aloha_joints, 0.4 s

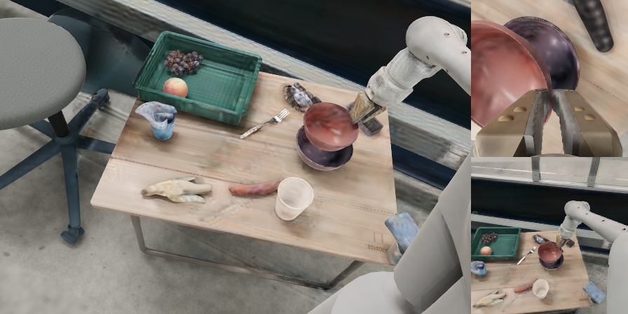R joints -11 53 45 56 -14 81 -2, 622 -116 143, -14 29 -95, 41 -85 -33, 5. Camera -64 182 859, 57 -1 -82, 16 -98 12
[-0.197, 0.927, 0.777, 0.978, -0.242, 1.409, -0.031, 0.03]

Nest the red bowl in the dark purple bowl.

[-0.194, 0.933, 0.752, 0.972, -0.228, 1.406, -0.046, 0.00]
